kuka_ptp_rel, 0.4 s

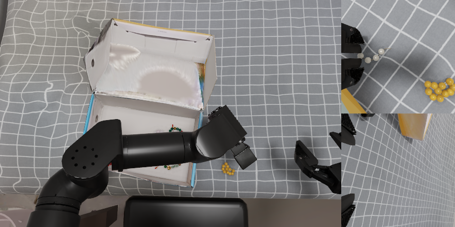R joints 23 -15 -33 -154 -7 73 39, 372 -345 188, 79 19 -59, 25 -97 2, 82. L joints -71 2 -104 -81 -19 31 -70, 418 -105 17, 14 -1 -99, -57 82 -9, 9. Camera 292 9 856, 20 5 -98, 1 -100 -5

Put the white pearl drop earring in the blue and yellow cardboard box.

L: PTP_REL {A1 0.14, A2 1.45, A3 2.83, A4 -3.63, A5 -2.83, A6 1.19, A7 -3.99}
L: GRIP(4.5)
